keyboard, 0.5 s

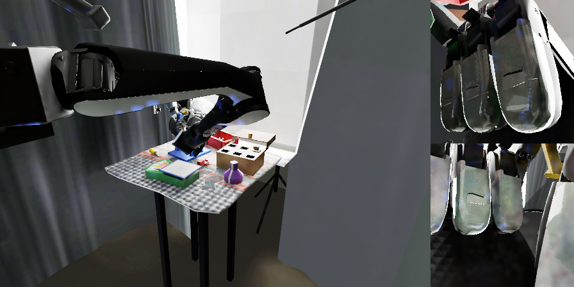R -105 248 903, -77 -13 62, -59 51 -62, 10, tips 52 91 63, 57 58 69, 21 78 1, 33 77 -15, 45 76 -30. L -141 285 1023, 48 55 -68, 71 21 68, 12, tips 29 -99 67, 31 -62 74, 12 -85 1, 27 -83 -11, 43 -81 -24. Camera 416, 0 37 93, 100 0 0

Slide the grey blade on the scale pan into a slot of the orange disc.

R> a8 r1 w8 x10 L> x12
